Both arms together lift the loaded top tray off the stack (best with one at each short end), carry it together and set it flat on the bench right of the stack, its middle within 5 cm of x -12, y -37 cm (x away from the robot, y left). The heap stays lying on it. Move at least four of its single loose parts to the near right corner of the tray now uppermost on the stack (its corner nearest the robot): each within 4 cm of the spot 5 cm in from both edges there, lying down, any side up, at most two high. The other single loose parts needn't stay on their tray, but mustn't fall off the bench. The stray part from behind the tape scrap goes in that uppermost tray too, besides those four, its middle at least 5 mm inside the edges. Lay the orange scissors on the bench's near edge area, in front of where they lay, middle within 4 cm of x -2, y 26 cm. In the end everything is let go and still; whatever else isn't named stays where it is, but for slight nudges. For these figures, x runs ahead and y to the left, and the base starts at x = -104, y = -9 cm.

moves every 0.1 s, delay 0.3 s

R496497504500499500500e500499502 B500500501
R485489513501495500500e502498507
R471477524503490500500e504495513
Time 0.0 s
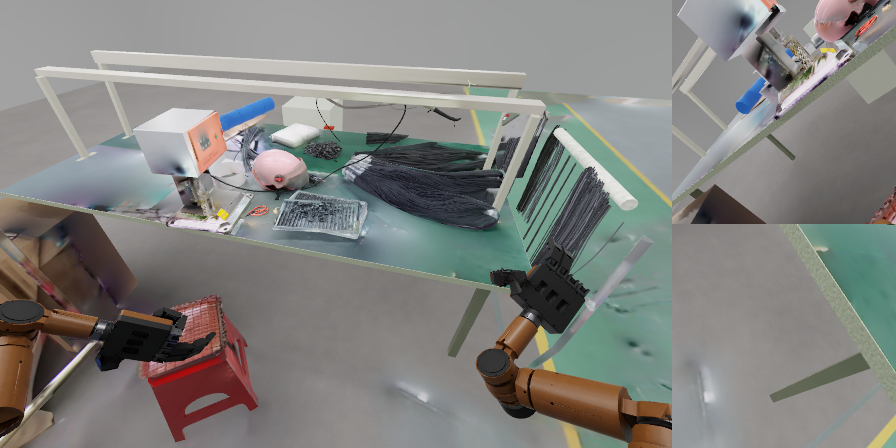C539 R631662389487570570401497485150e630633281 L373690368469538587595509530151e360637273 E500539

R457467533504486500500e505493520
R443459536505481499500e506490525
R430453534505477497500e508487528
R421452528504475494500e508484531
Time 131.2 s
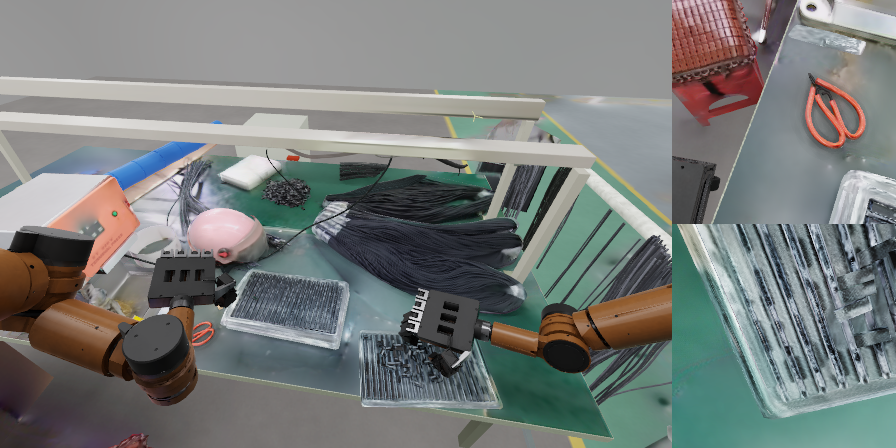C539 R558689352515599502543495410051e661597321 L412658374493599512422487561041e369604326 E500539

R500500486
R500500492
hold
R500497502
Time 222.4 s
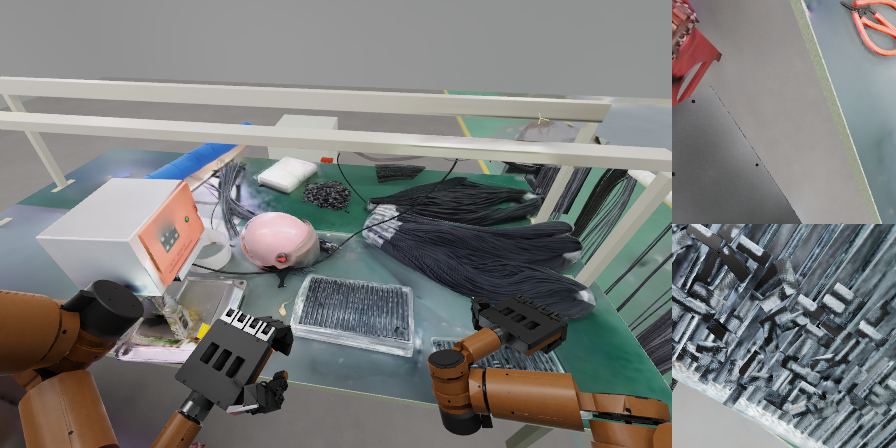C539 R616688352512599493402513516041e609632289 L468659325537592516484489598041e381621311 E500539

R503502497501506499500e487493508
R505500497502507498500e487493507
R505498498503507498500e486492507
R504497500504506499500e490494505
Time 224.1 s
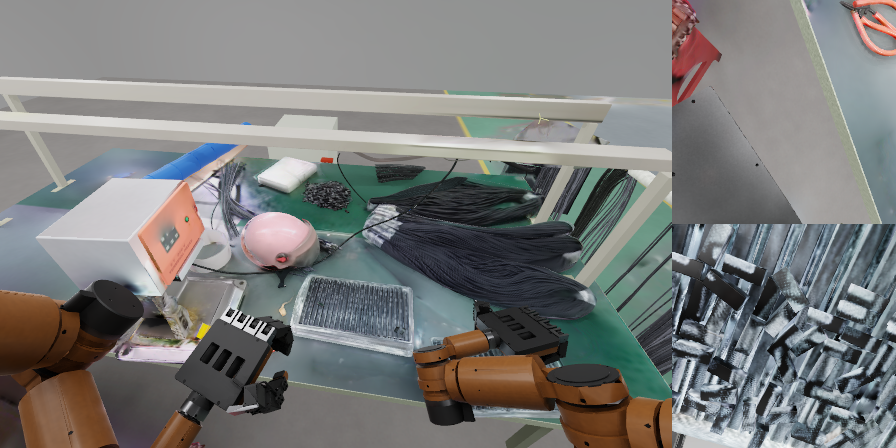C539 R618692349513599496408514536042e596626295 L468659325537592516484489598041e381621311 E500539

hold
R501500499
R502500499
R503501499
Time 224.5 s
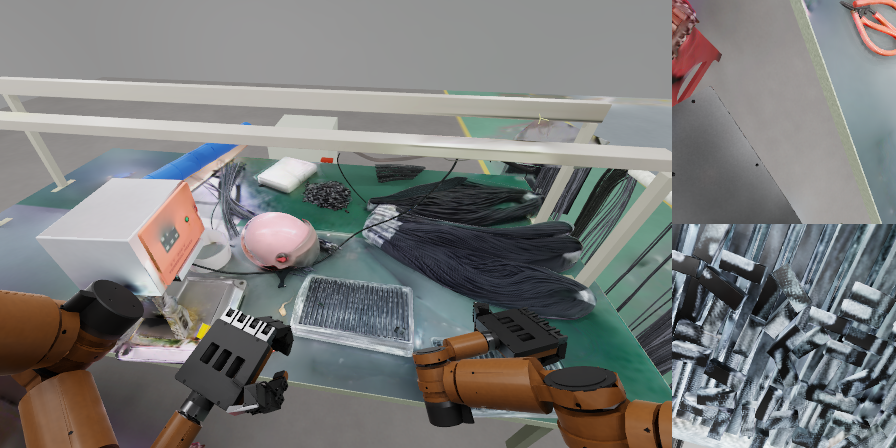C539 R618693349513599495408514536042e594625294 L468659325537592516484489598041e381621311 E500539

R503501499e506499507
R502500499e506498508
R503499501
R503500500
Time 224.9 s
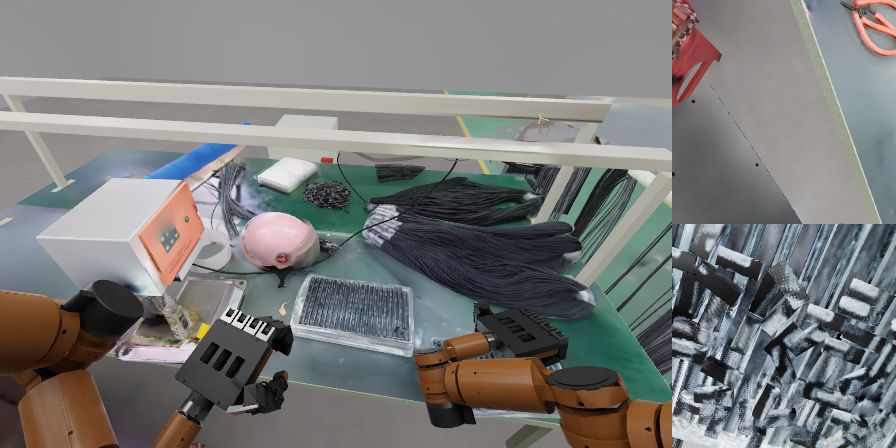C539 R618694349513599496408514536041e596626294 L468659325537592516484489598041e381621311 E500539

hold
R501501499
hold
R501502500501501500495
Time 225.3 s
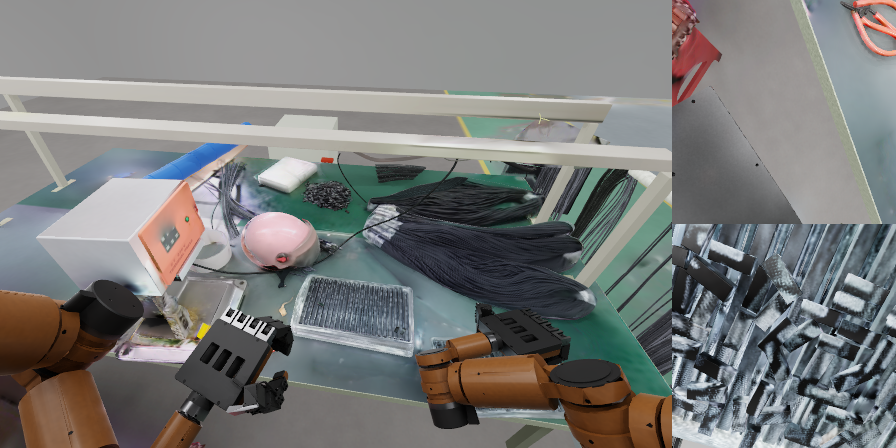C539 R619694349513599496408514536041e598626296 L468659325537592516484489598041e381621311 E500539

R501502500501501500495
R499501500500500500495e500498504
R499502500500500500495e500498504
R500500501500499500495
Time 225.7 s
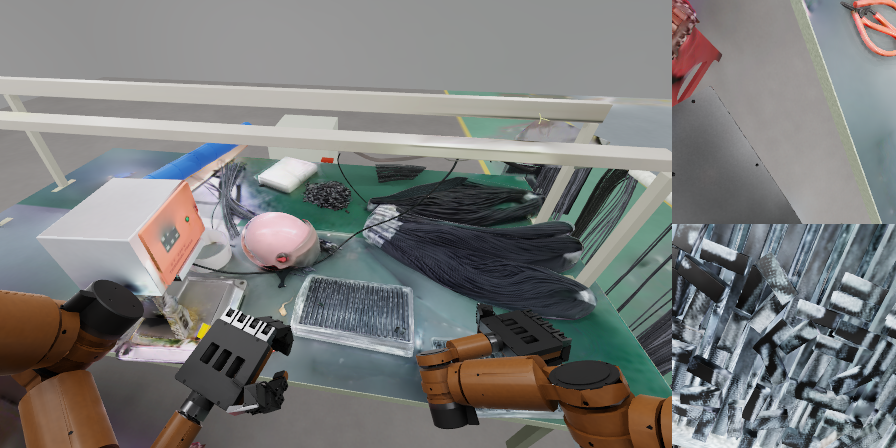C539 R620694348513599496408514537036e597626296 L468659325537592516484489598041e381621311 E500539

R500499500500500500495
R501500500500500500495
R500500500500500500495
hold
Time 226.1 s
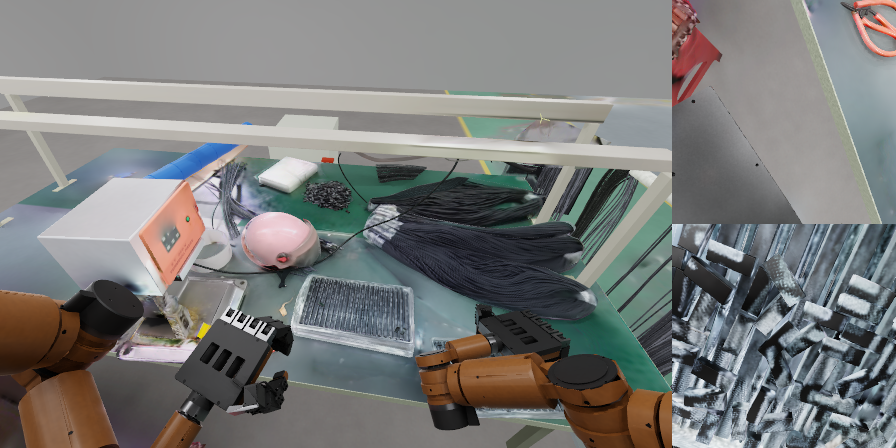C539 R619695348513599496408513537028e597625297 L468659325537592516484489598041e381621311 E500539

hold
hold
hold
R500497500
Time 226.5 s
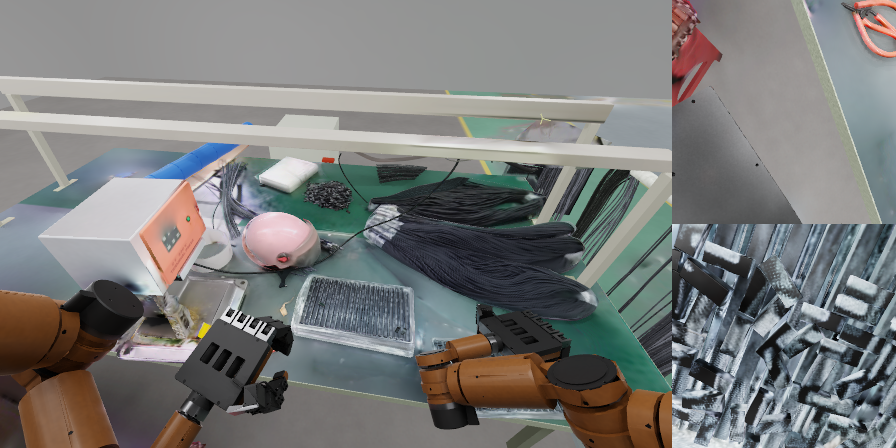C539 R620695348513599496408514537022e597625297 L468659325537592516484489598041e381621311 E500539

R499495501499499500500
R500492501
R500489500
R496483506501492500500
R493476512501484500500
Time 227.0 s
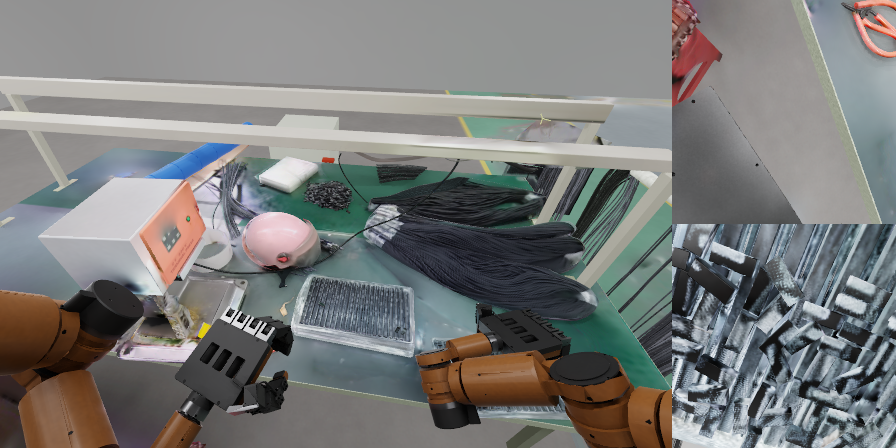C539 R619694348513599495408514536022e599625298 L468659325537592516484489598041e381621311 E500539

R495483511500483500500
R495490507500482501500e533509490
R498495505500489501500
R500498502500496500500
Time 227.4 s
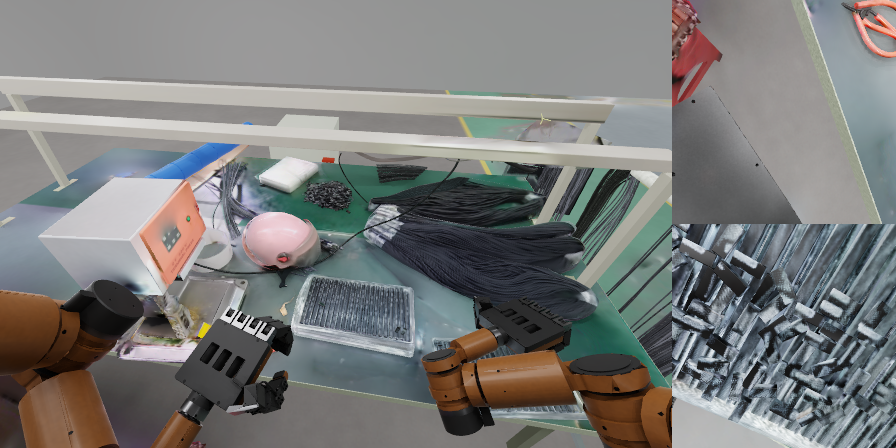C539 R617685352514599498403515521022e610627299 L468659325537592516484489598041e381621311 E500539

R499499502500497500500
R499499502501497500500
R499498502
R499498502500498500500e502504492
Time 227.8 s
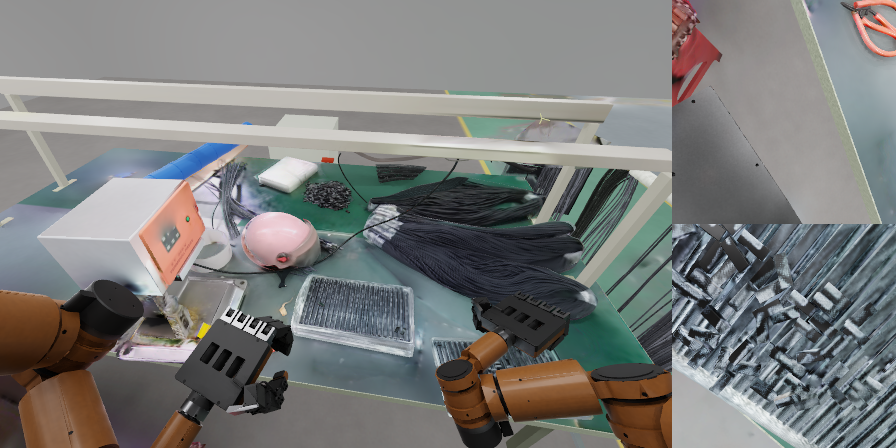C539 R616683354514599500401514507022e618629297 L468659325537592516484489598041e381621311 E500539

R499498502500497500500e504505491
R499500500
R499499502500498501500
R499498502500497501500
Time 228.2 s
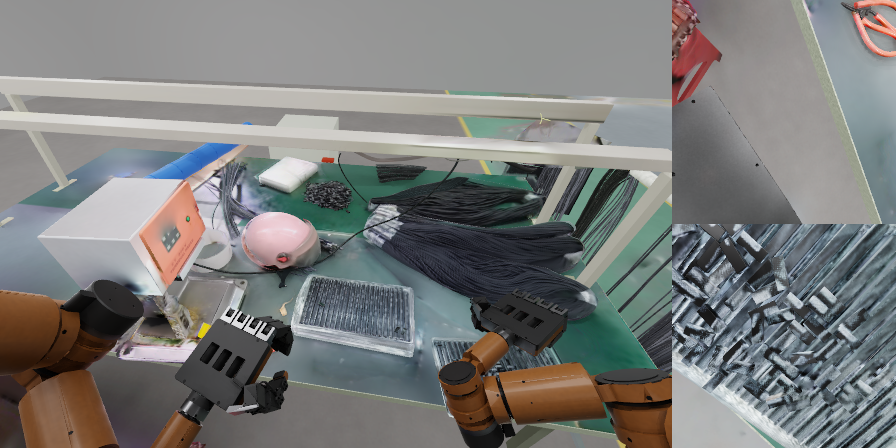C539 R615683355515599501401515502022e620630295 L468659325537592516484489598041e381621311 E500539

R500498502500498500500
R499498502501498500500e502504491
R499498502501497500500e503505489
R500500500
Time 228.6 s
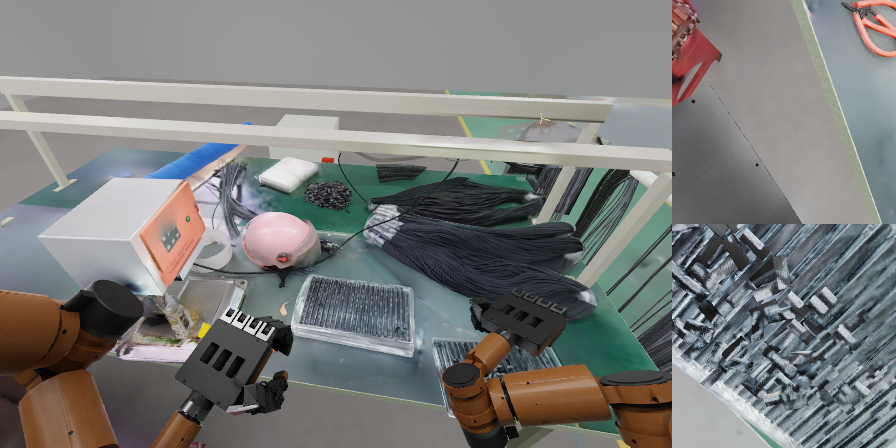C539 R614683355514599501401514499022e621630295 L468659325537592516484489598041e381621311 E500539

hold
hold
hold
hold
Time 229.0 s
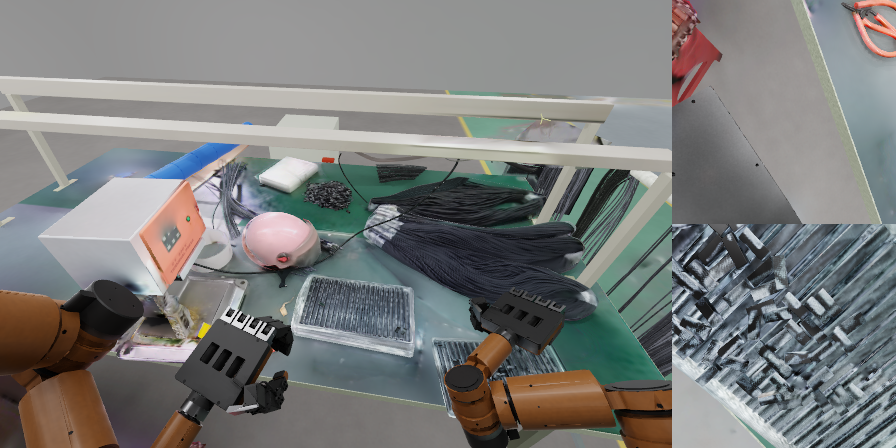C539 R614682356514599501401514496022e622631292 L468659325537592516484489598041e381621311 E500539

R494499500
R488498501
R490498501
R490499501500495500500
R487499502500491500500
R487499501500491500500e507504490
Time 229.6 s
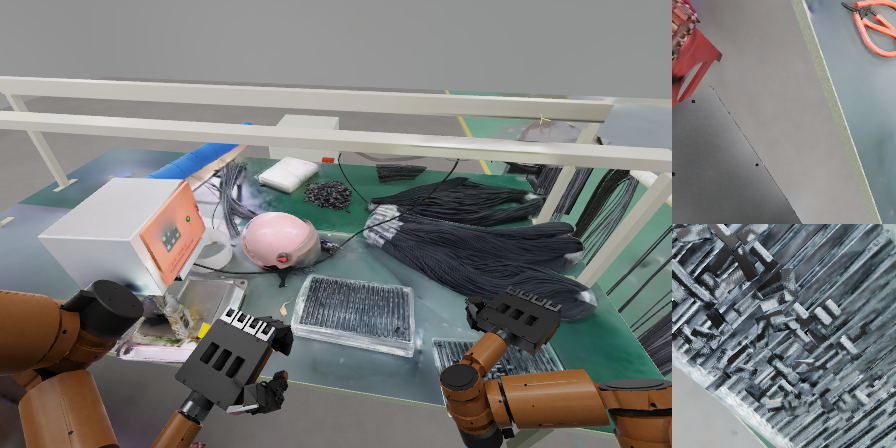C539 R611682356514599502401514496022e620631292 L468659325537592516484489598041e381621311 E500539

R490499501500492500500e506504489
R490500500500494501500
R488499501500495500500
R487499501500495500500
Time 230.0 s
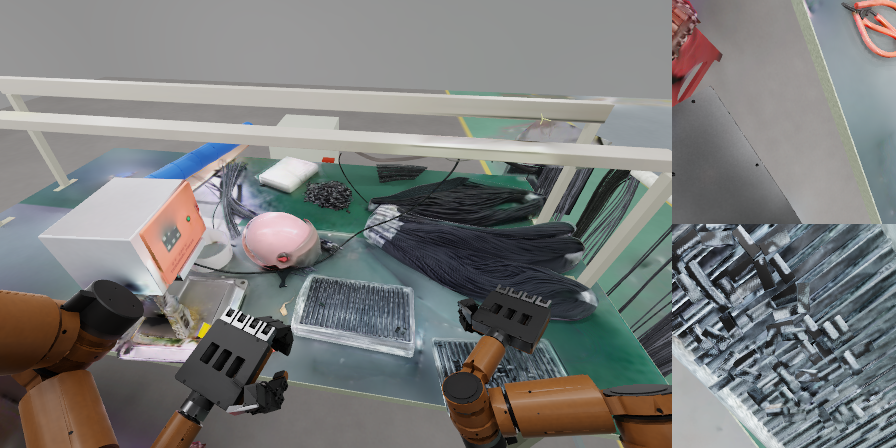C539 R606681357514599503402515485022e620632291 L468659325537592516484489598041e381621311 E500539

R486498501500494500500
R487498501500494500500
R488499501500494501500e500503493
R487499501500494500500e500503492
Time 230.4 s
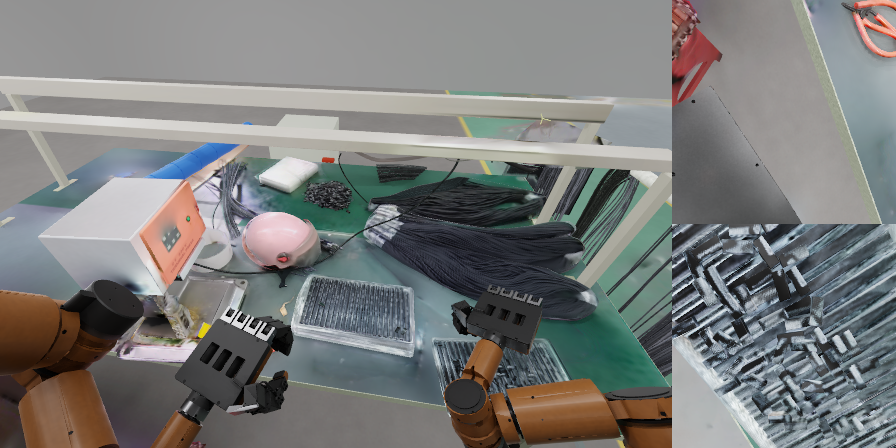C539 R600681358514599504404514475022e621632290 L468659325537592516484489598041e381621311 E500539

R487499500500495500500
R487499501500495500500
R487499502500494500500
R487498502500494500500
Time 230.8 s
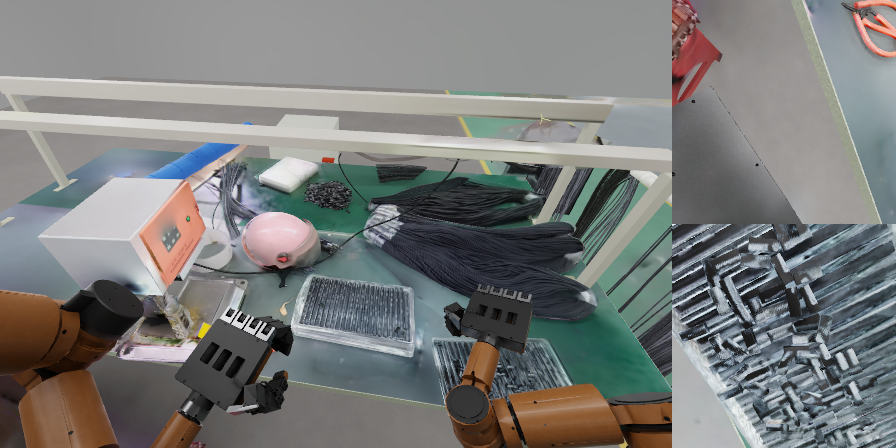C539 R594680358513599506407514466022e621633288 L468659325537592516484489598041e381621311 E500539

R488498501500495500500
R487498501500495500500
R487499502500494500500
R487499502500494501500
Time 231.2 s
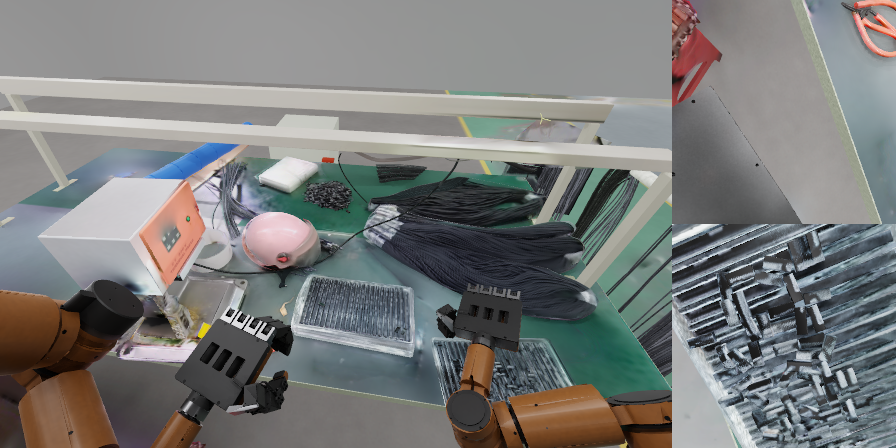C539 R589680359513599506410514459022e621633288 L468659325537592516484489598041e381621311 E500539

R487498501500494501500
R487498501501494500500
R488499502501495500500e500501498
R488499502500495500500
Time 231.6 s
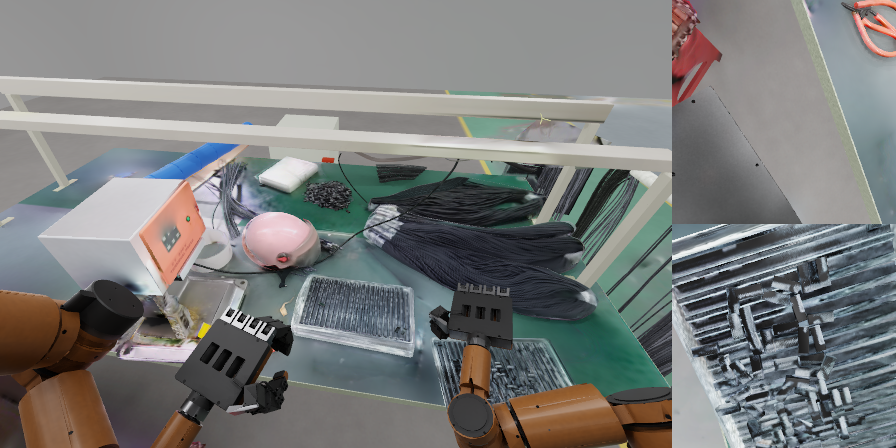C539 R583679359511599507414513450022e621633289 L468659325537592516484489598041e381621311 E500539

R487499500500495500500
R487498501500495500500
R487499502500495500500
R487499502500495500500
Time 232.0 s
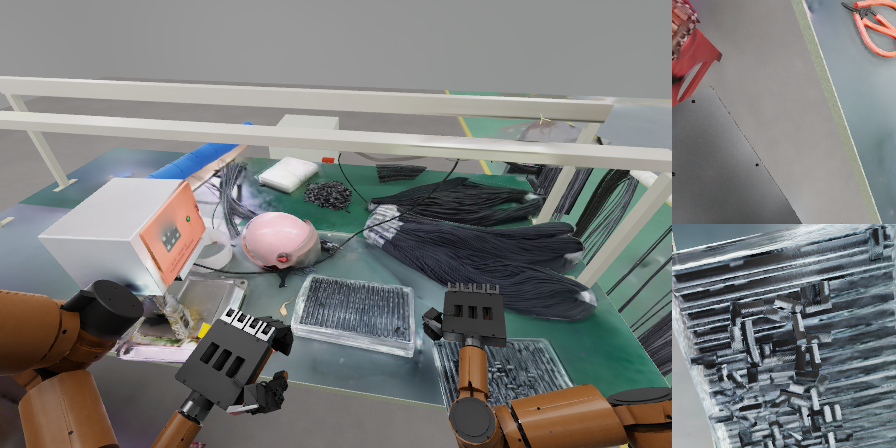C539 R577679360511599509419514443022e622632289 L468659325537592516484489598041e381621311 E500539

R489499501500495500500
R489499501500496500500
R488499501500497500500
R487499501500497500500
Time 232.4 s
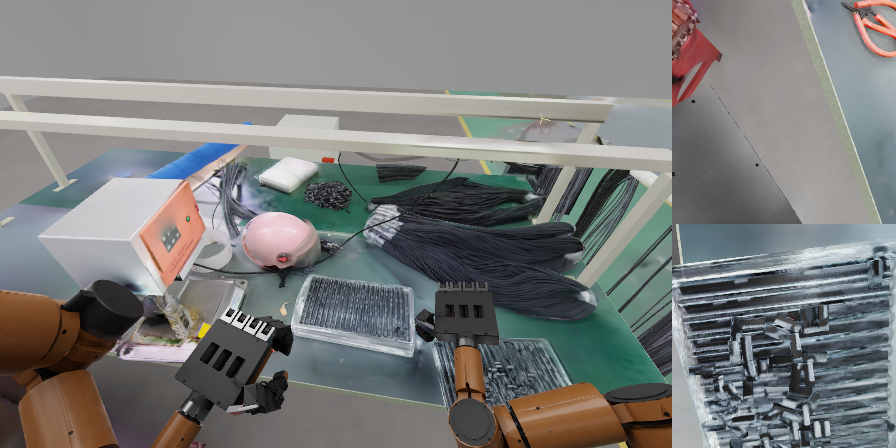C539 R571679361510599510424514437022e621632290 L468659325537592516484489598041e381621311 E500539

R486499502500496500500
R486499502500496500500
R487499501500497500500
R487499501500497501500
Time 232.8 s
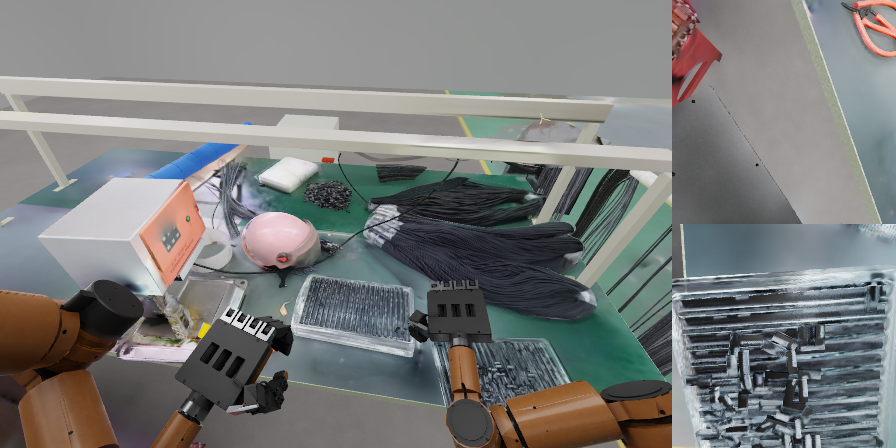C539 R566678361510599510427514433022e620632291 L468659325537592516484489598041e381621311 E500539

R487499501500496501500
R487499501500496500500
R487499502501496500500
R486500502501496500500
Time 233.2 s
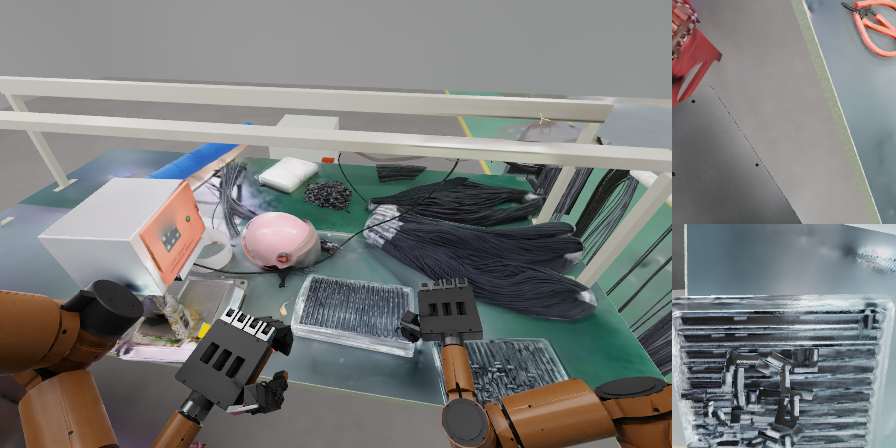C539 R560678362509599510431513429022e618631292 L468659325537592516484489598041e381621311 E500539

R487500501500496500500
R487499501500496500500e497496508
R487499502500495500500e497496509
R487498502500495500500
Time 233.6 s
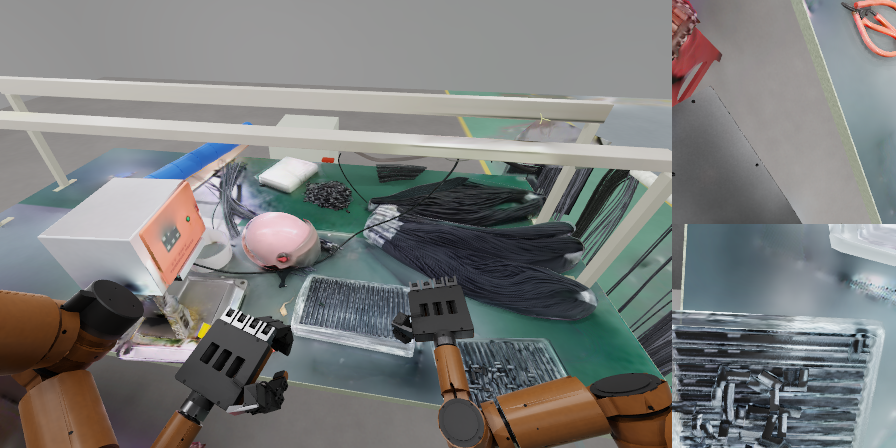C539 R554678363508599512436514424022e616631293 L468659325537592516484489598041e381621311 E500539

R489499501500496500500
R489500501500496500500
R491500501500496500500
R493501501
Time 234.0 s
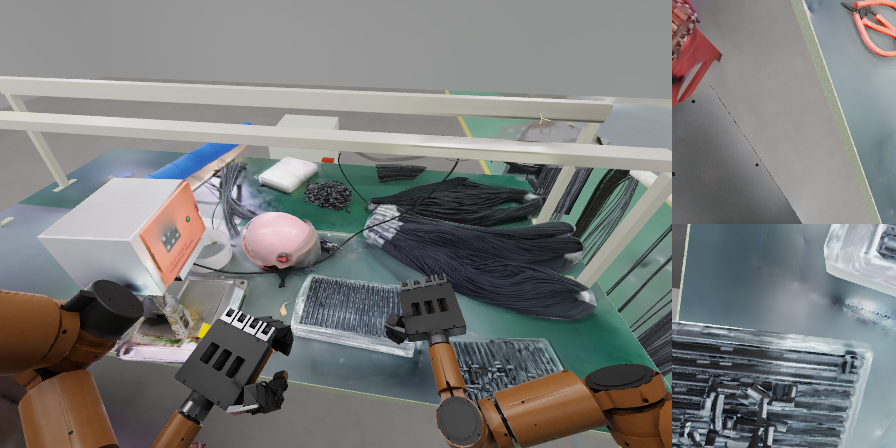C539 R548678363507599512442514420022e615629296 L468659325537592516484489598041e381621311 E500539

R493503501
R493503501
R494502501500499500500
R495502500
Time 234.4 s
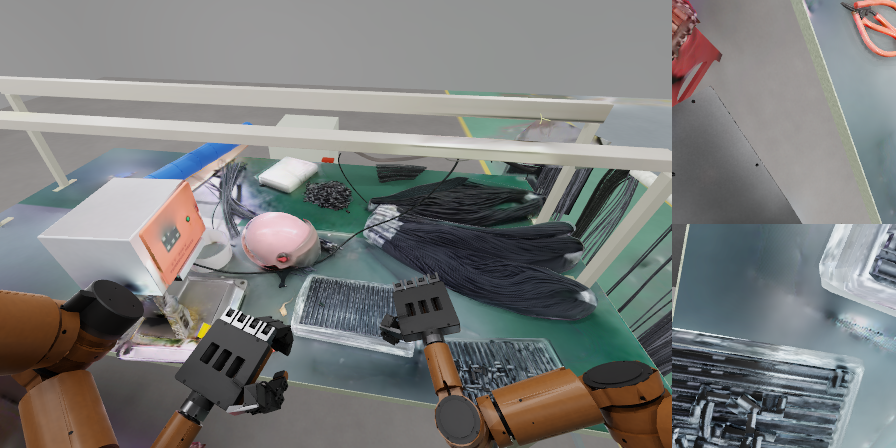C539 R544679364507599512445514418022e614629297 L468659325537592516484489598041e381621311 E500539

R496503500
R496502500500499500500
R496501500
R496502501
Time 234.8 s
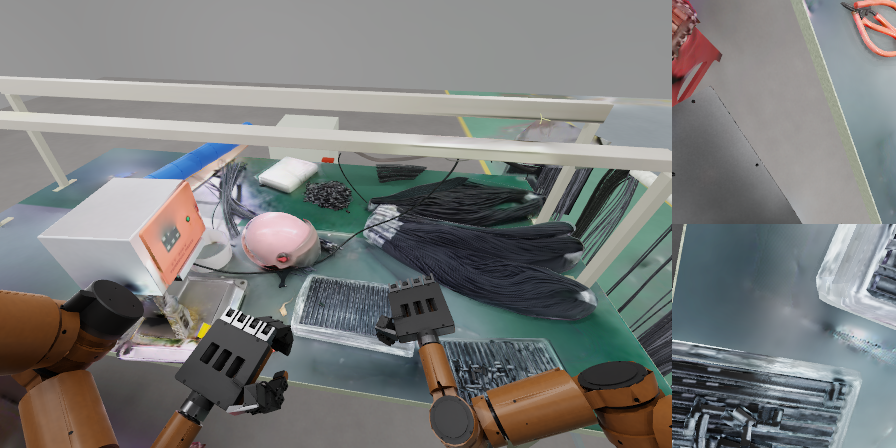C539 R542680364507599512446514417022e612629296 L468659325537592516484489598041e381621311 E500539

R496502500e497497505
R497501500500499500500e498497506
R497500501
R498501500
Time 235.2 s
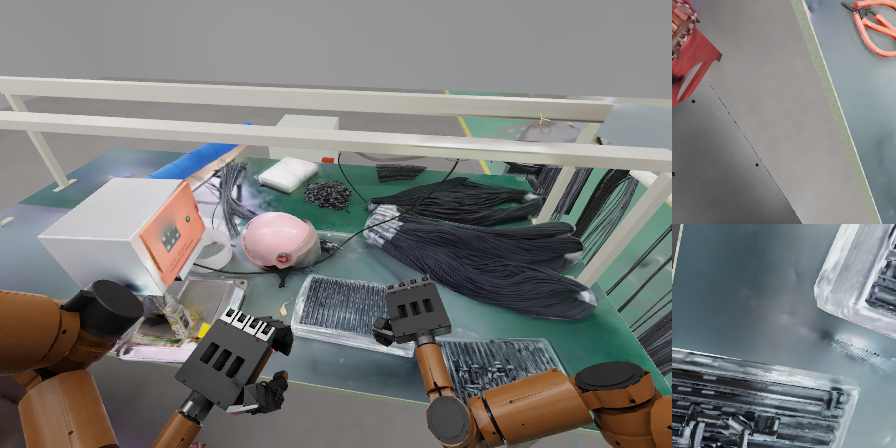C539 R540681364507599512446514417022e610629296 L468659325537592516484489598041e381621311 E500539

hold
R499501500
R500502500
R500502500
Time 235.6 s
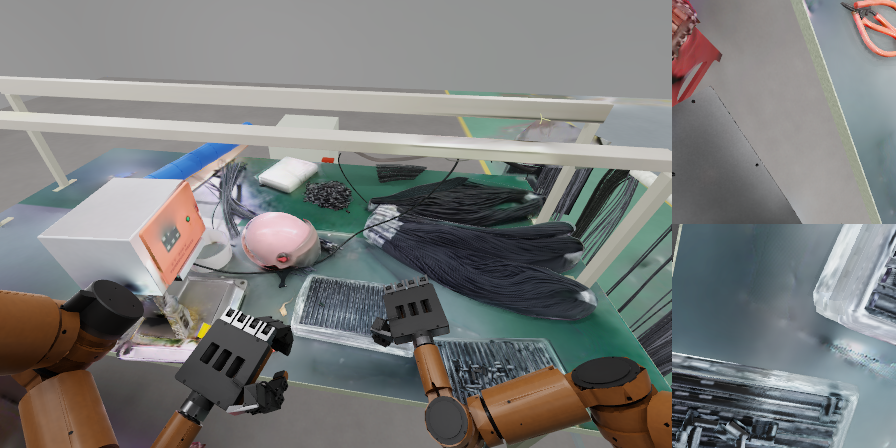C539 R539681364507599512447514416022e610628297 L468659325537592516484489598041e381621311 E500539

R500502500
R500502500
R500502500
R500502500
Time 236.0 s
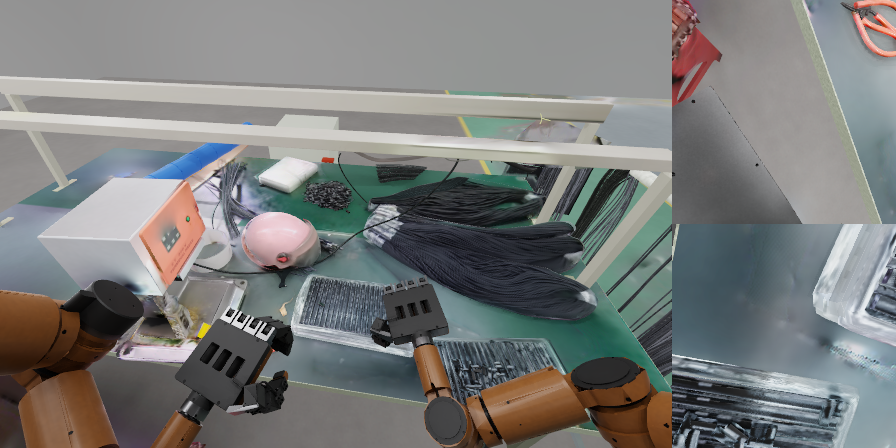C539 R539682364507599512447514416022e609628297 L468659325537592516484489598041e381621311 E500539

R500502499
R500502499
Re499497505
Re499497505
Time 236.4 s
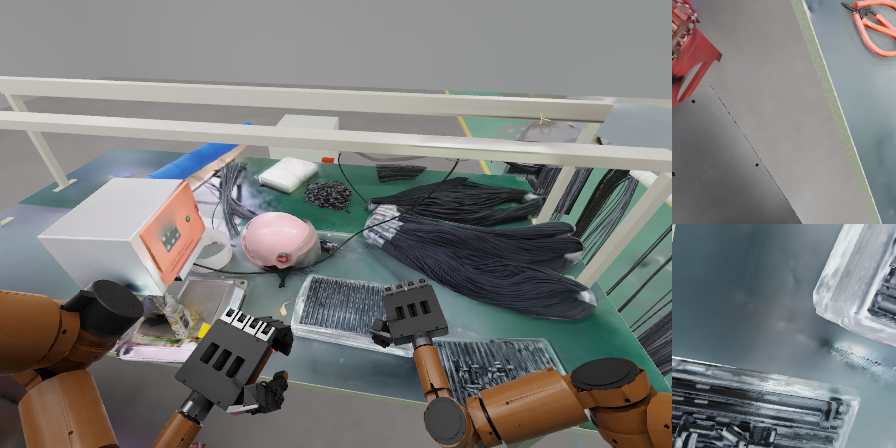C539 R539683364507599512447514416022e609628297 L468659325537592516484489598041e381621311 E500539

hold
hold
hold
hold
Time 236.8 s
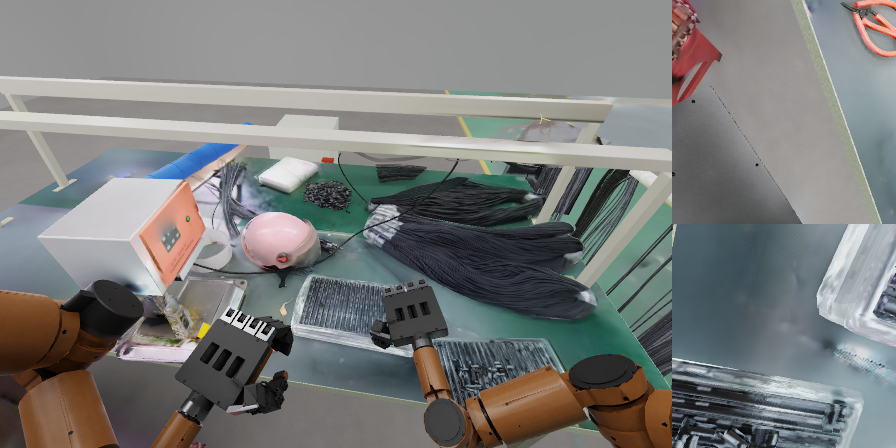C539 R539684364507599512447514416022e608628298 L468659325537592516484489598041e381621311 E500539

hold
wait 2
R500500501500500500519
R500501502500500500519
R500495501501500500505
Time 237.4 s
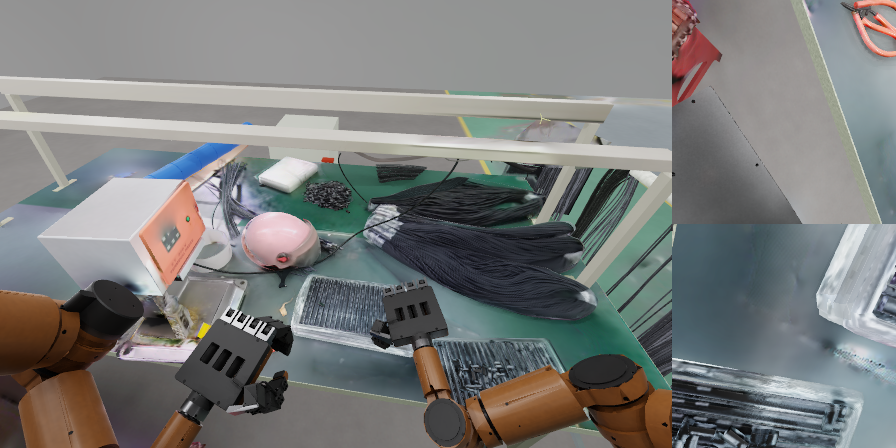C539 R539684364507599512447514416022e609628298 L468659325537592516484489598041e381621311 E500539

R500489500
R500475501
R501462502
R502459504
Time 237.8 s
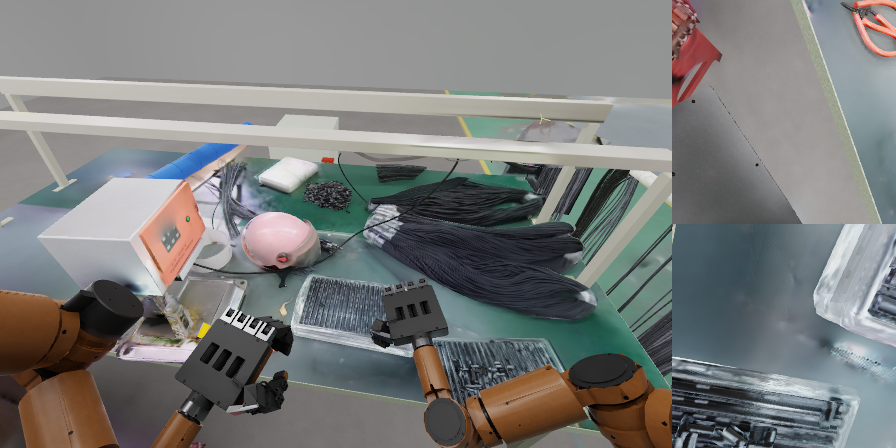C539 R539682364507599513447514416042e609627299 L468659325537592516484489598041e381621311 E500539

R503460505
R501478503
R499495501
hold
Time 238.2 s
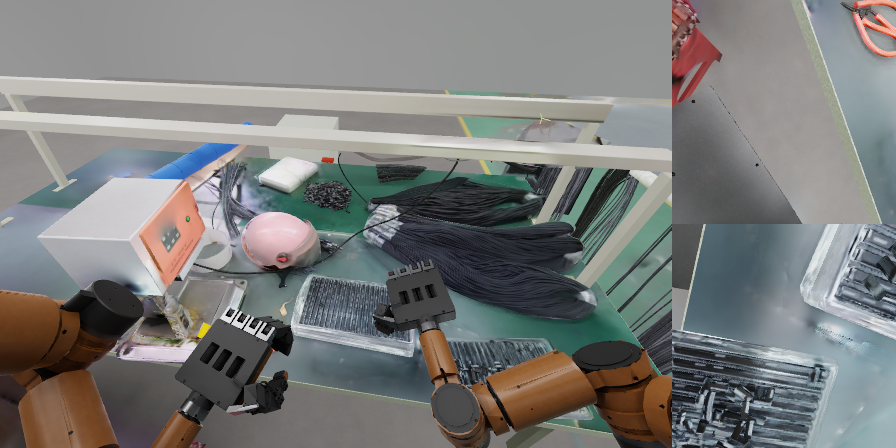C539 R540666365507599513447515416041e612625303 L468659325537592516484489598041e381621311 E500539

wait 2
R506503499499497500488
R511505497500495500488
R513506496500495500500
R512506496500495499500
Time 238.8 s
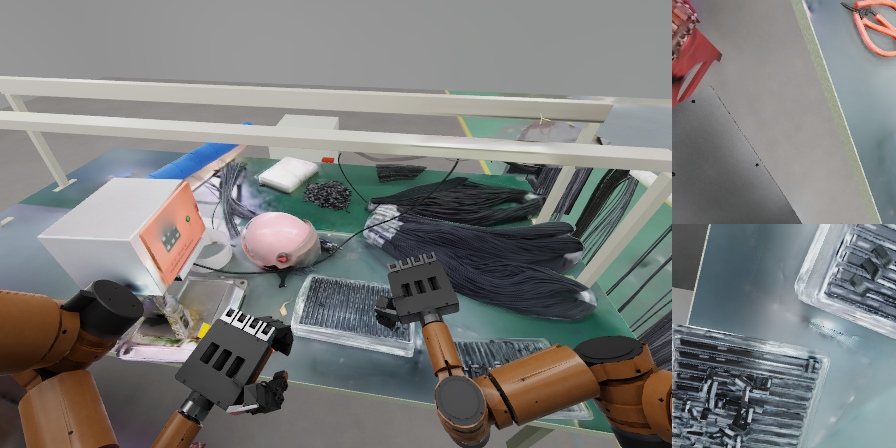C539 R541663366506599513448514416036e614624305 L468659325537592516484489598041e381621311 E500539

R513506497500495499500
R513506496500495499500
R512505497500496499500
R511506497500495500500
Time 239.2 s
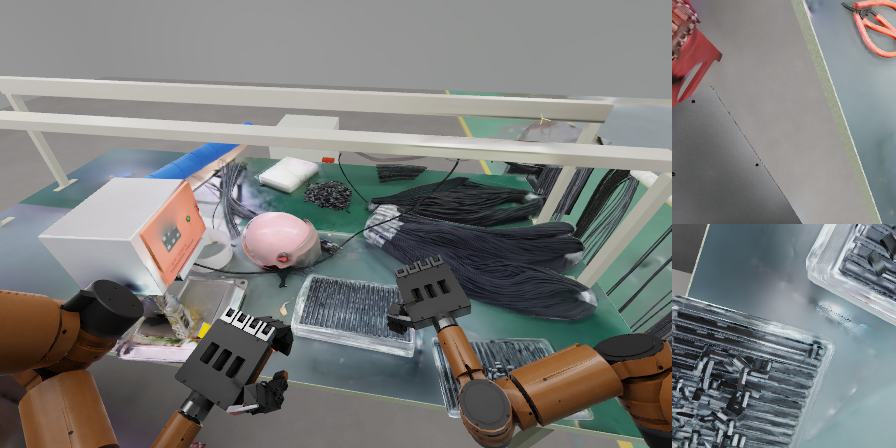C539 R545665364505599513455514412030e624624306 L468659325537592516484489598041e381621311 E500539

R512506496500495500500
R514506496500495499500
R513506496500495499500
R513506497500495499500
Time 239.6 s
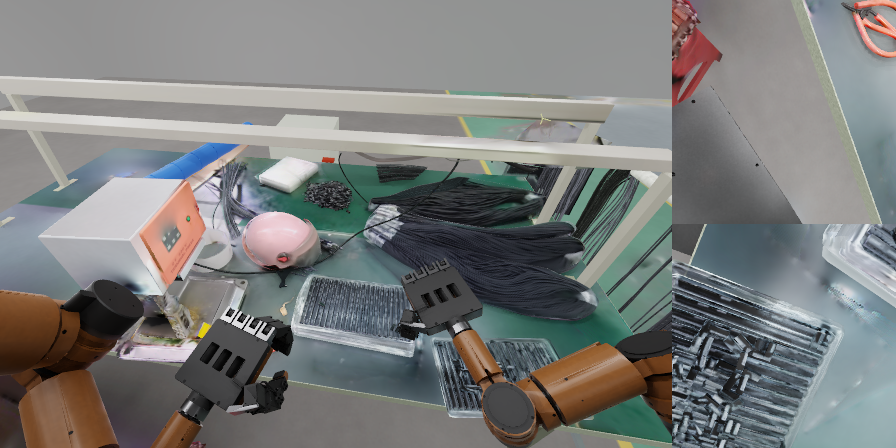C539 R550668362505599514462514408029e633623306 L468659325537592516484489598041e381621311 E500539

R513506497500495499500
R512505497500496499500
R511505497500495500500
R512506496500493500500
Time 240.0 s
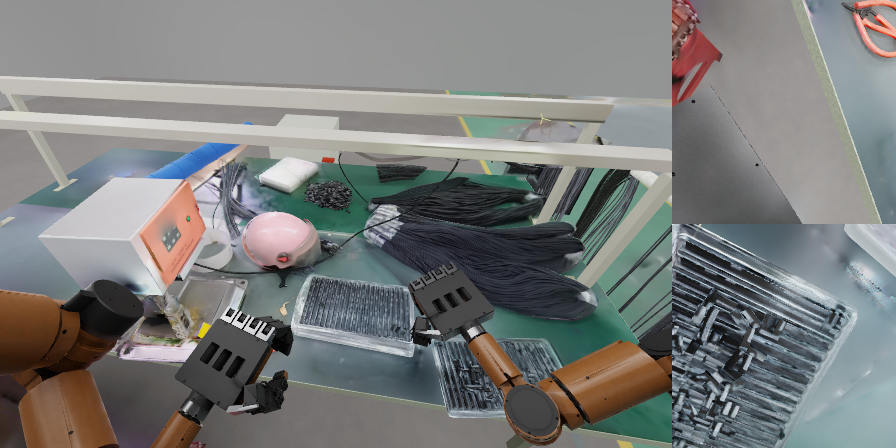C539 R556670361504599514470515406029e643620306 L468659325537592516484489598041e381621311 E500539

R514506496500493499500
R514506497500494499500
R513506497501494499500
R510505498501496499500
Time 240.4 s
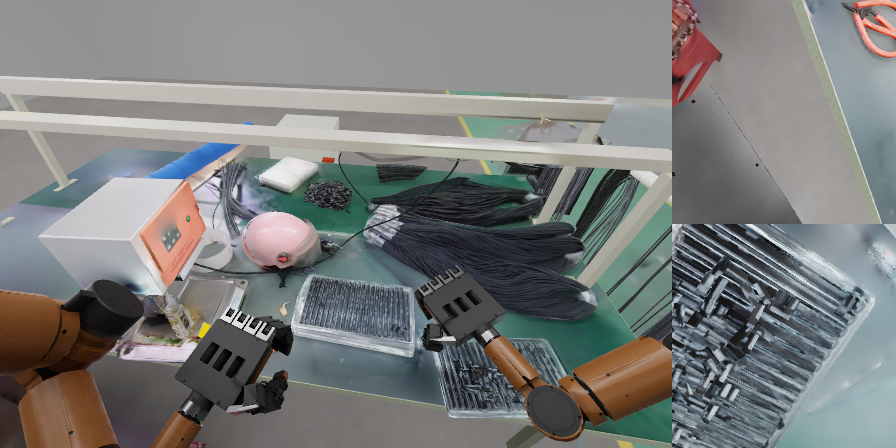C539 R560672359503599514479515403030e651616307 L468659325537592516484489598041e381621311 E500539

R509507498500497499500
R509509497500496499500
R510510498500496499500
R510510498500496499500
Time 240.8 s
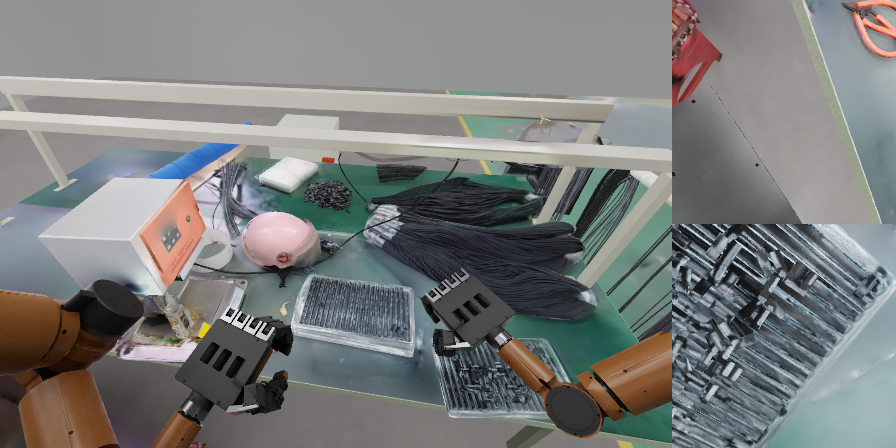C539 R565675357503599515487515402030e658612307 L468659325537592516484489598041e381621311 E500539

R510509498500496499500
R507507498
R504507499
R502509499
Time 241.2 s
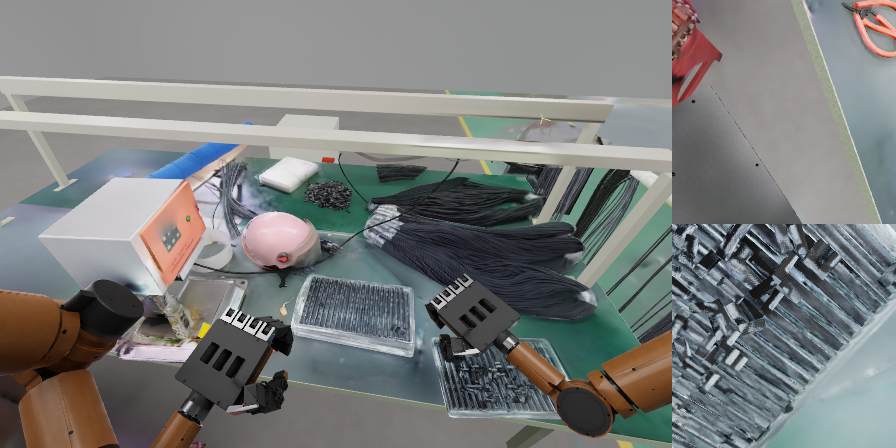C539 R569679356502599515493515401030e661610307 L468659325537592516484489598041e381621311 E500539

R501509500
R501508500
R501508499
R501507499
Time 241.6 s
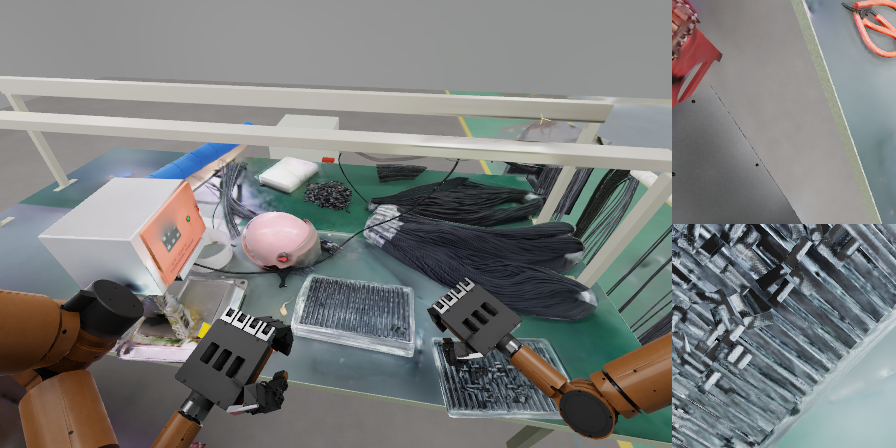C539 R570682356503599515495515401030e661610306 L468659325537592516484489598041e381621311 E500539

R501506499
R500506499
R500505500
R501504500
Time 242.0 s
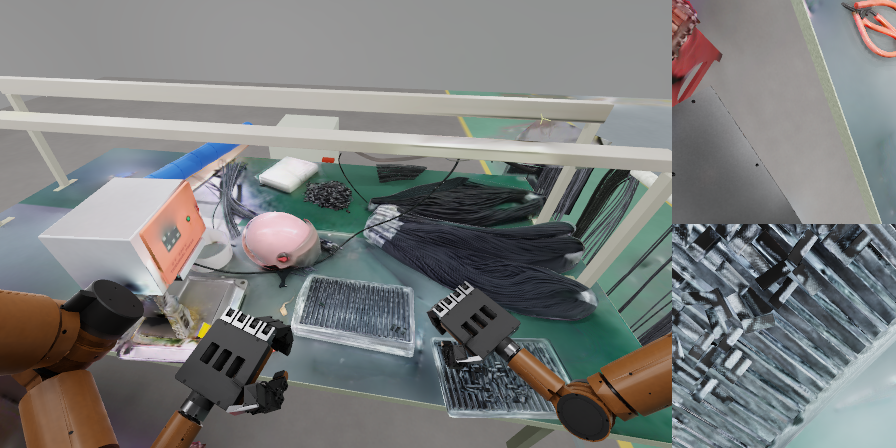C539 R571685356503599515495515401030e660611306 L468659325537592516484489598041e381621311 E500539

R501504499
R500504499
R500503500
R500503500
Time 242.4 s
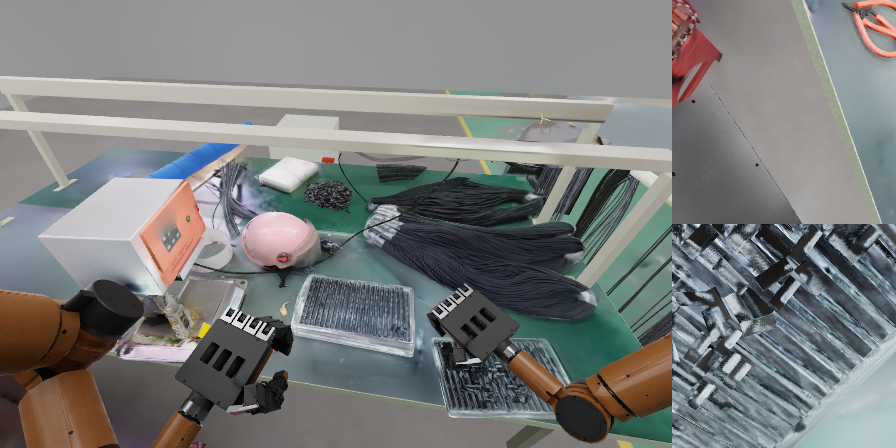C539 R571688355503599515495515401030e659612306 L468659325537592516484489598041e381621311 E500539

R500503499
R501503499
R501502500
R500502500
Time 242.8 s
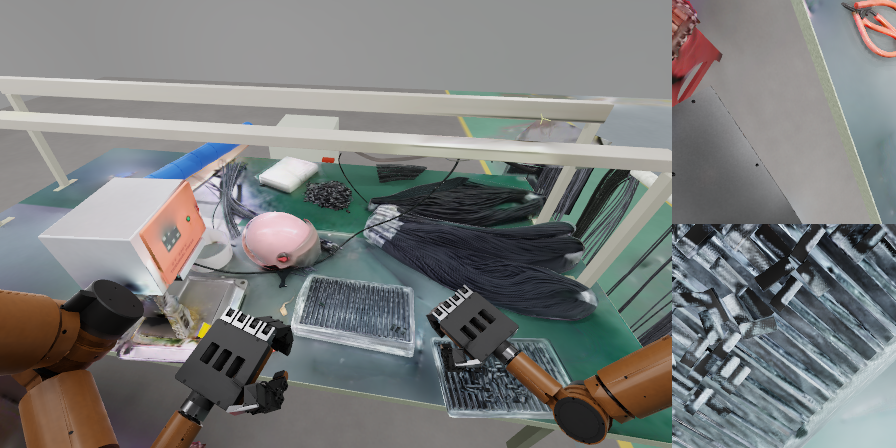C539 R571689355503599515495515401030e659612306 L468659325537592516484489598041e381621311 E500539

R500503500
R500503500
R500502499
R500502499
